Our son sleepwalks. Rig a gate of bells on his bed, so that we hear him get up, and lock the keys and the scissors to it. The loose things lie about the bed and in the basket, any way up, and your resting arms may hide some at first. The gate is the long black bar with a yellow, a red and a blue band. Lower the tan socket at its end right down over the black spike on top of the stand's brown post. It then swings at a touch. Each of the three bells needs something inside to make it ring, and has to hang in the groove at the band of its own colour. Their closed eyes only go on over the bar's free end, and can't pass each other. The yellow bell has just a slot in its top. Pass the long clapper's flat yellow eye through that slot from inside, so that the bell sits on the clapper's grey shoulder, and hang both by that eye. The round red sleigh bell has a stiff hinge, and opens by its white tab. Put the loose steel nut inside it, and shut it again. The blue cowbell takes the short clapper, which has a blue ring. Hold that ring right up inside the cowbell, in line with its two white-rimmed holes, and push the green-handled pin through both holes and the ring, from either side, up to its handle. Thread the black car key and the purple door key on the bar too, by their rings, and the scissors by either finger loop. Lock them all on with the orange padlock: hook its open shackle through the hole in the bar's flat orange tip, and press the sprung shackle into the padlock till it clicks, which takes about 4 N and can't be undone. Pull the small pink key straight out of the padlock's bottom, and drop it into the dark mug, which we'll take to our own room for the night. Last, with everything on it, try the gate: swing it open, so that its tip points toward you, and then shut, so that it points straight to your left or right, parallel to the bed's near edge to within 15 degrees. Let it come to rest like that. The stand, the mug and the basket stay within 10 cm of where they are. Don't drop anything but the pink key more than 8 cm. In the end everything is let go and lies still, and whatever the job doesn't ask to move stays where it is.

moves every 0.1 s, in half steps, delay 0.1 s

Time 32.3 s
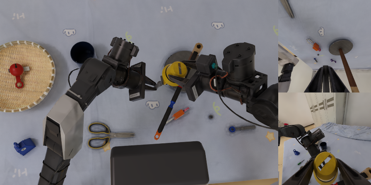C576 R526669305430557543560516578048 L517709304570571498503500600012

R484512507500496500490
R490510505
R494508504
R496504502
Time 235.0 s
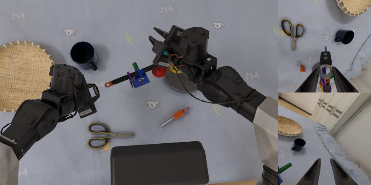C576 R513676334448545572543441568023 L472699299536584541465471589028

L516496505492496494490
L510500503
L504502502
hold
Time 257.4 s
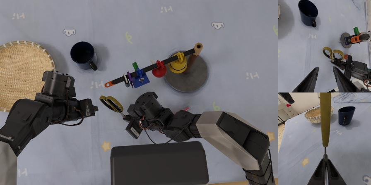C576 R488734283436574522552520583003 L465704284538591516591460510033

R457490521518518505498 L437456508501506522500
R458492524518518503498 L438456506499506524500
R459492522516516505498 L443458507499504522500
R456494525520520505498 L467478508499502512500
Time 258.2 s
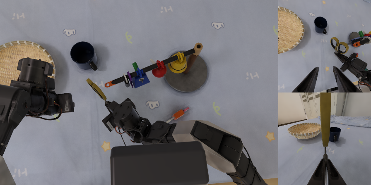C576 R475729295444558559574503567003 L452694285523596514597476505033

R475494511522528507498
R484490505520530507498
R494488502520532507498
R502490498514522505498
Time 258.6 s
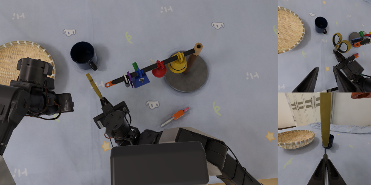C576 R472726298460543581589497546003 L452694285523596514597476505033

R506496496508512502498
R512496501504508500498
R514494503504508502498
R514492503504508502498
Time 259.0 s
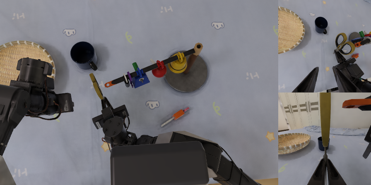C576 R474725298465540585592497539003 L452694285523596514597476505033

R514490501504508500498
R508492500504506500498
R502492500
R500494500
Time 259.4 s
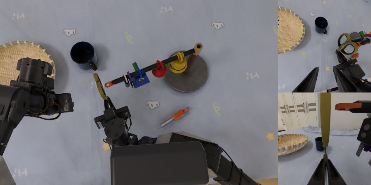C576 R475725298468538587593496536003 L452694285523596514597476505033

hold
R500496500
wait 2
R506498504
R509498509
R513496511
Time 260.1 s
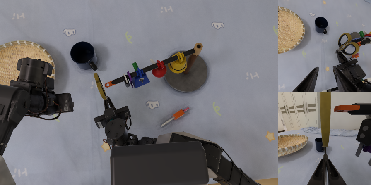C576 R476725298468538587593496536003 L452694285523596514597476505033

R513494511
R515496511
R515496509
R521496511
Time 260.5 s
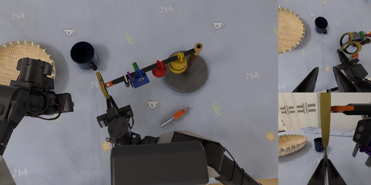C576 R478725299468538587593496536003 L452694285523596514597476505033

R525496514
R533494518
R537494520
R527494516
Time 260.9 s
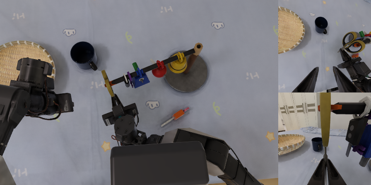C576 R483725301468538587593496536003 L452694285523596514597476505033

R525496514500500502498
R523498511500498504498
R523498511
R521498513500498502498
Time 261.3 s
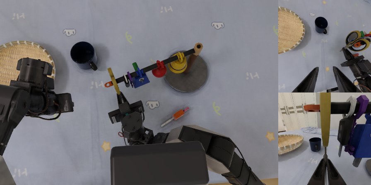C576 R487725303467538586593497537003 L452694285523596514597476505033

R517498511
R517498511
R511502509
R506508506
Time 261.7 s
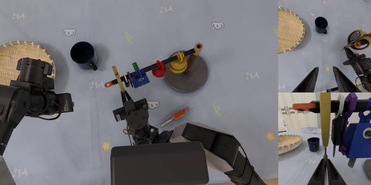C576 R490725304466538586593498538003 L452694285523596514597476505033

R504508504
R502508502
R502506500
R500506500
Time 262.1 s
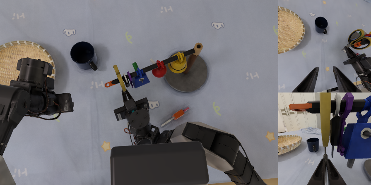C576 R490725305466537586593498538003 L452694285523596514597476505033

R500506502
R500504502
R502504502
hold
hold
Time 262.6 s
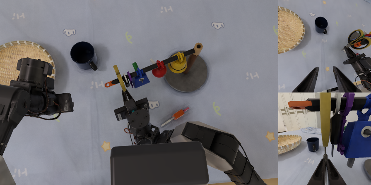C576 R490725305466537586593498538003 L452694285523596514597476505033

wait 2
R500500500500500502540
R500500500500500502540
R500502500500500500532
R500502498500500500512
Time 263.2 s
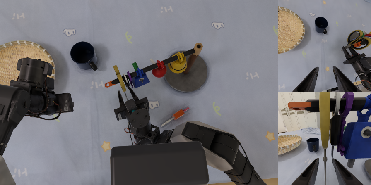C576 R490725305465537586593498538042 L452694285523596514597476505033

hold
hold
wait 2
R510488475
R521478449
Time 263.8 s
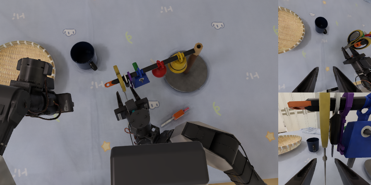C576 R491726304466537586593498538043 L452694285523596514597476505033

R517472447
R524480475497492490500
R534498498493486476500
R546506507490484467500
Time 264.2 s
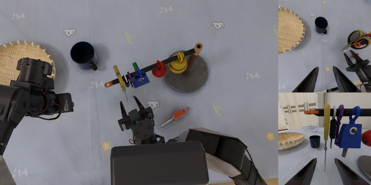C576 R496726296465543583590490543043 L452694285523596514597476505033

R544504505490484469500
R534502500490482469500
R528504498490482469500
R522504497488482471500
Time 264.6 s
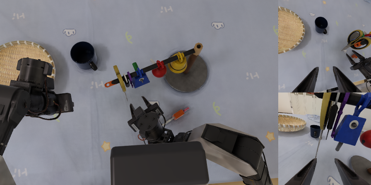C576 R502729295466557575580475555044 L452694285523596514597476505033

R518502497488482471500
R516498497490482471500
R512498495490480473500
R512496495490480473500
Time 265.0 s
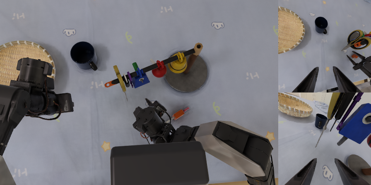C576 R506732293471570565564464568044 L452694285523596514597476505033

R512494497490480471500
R512492497490480471500
R512492497492480471500
R514492497492480471500
